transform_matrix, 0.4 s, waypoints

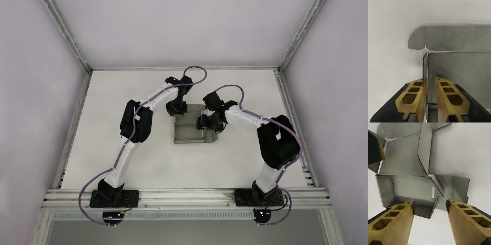R 315 -95 66, 19 26 -95, 3 -96 -26, 54. L 407 48 36, 4 4 -100, 1 -100 -4, 15. Camera -157 11 955, 49 0 -87, -1 -100 0
right matrix: 0.981 0.030 0.190 0.315 -0.021 -0.965 0.263 -0.095 0.191 -0.262 -0.946 0.066; gripper: 0.054
left matrix: 0.999 0.015 0.045 0.407 0.013 -0.999 0.042 0.048 0.046 -0.042 -0.998 0.036; gripper: 0.015

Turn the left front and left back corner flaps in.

right matrix: 0.981 0.034 0.191 0.315 -0.018 -0.964 0.264 -0.096 0.193 -0.263 -0.945 0.065
left matrix: 0.999 0.023 0.036 0.404 0.020 -0.998 0.063 0.052 0.038 -0.062 -0.997 0.041
